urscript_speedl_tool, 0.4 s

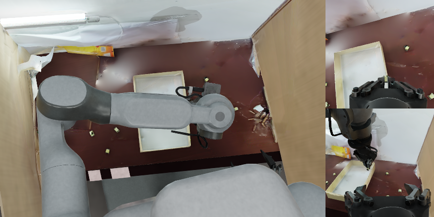R 228 1118 57, -32 51 80, 93 2 36, 89. L 85 1230 232, -14 94 31, 98 18 -8, 9. Camera 1340, 0 99 17, 100 0 0

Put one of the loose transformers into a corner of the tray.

speedl(in_tool([0.000, 0.000, 0.000, 0.00, 0.00, 0.00]), a=5) # right
rq_move(0) # right
speedl(in_tool([0.029, -0.081, 0.066, 0.05, -0.04, -0.27]), a=5) # left
rq_move(246) # left
